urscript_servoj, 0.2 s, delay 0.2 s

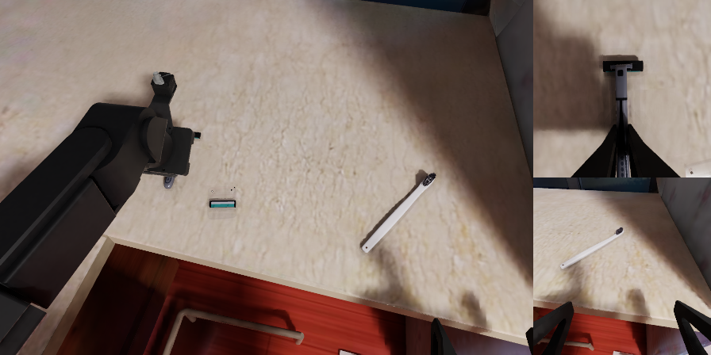R joints 4 6 -2 -106 -5 0 32, 447 -238 52, 94 -1 -33, -1 -100 3, 99. L joints 55 -7 -36 38 33 11 -60, 675 174 19, 44 -3 -90, -5 -100 1, 10. Camera 362 -8 456, 56 6 -83, 10 -100 -1
servoj([0.0716, 0.1006, -0.0360, -1.8531, -0.0796, -0.0020, 0.5564]) # right
rq_move(3) # right
servoj([0.9542, -0.1266, -0.6209, 0.6680, 0.5799, 0.1969, -1.0480]) # left
rq_move(229) # left

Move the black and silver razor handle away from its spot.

servoj([0.8885, -0.0279, -0.6655, 0.9180, 0.4652, 0.5111, -1.1919]) # left
rq_move(255) # left
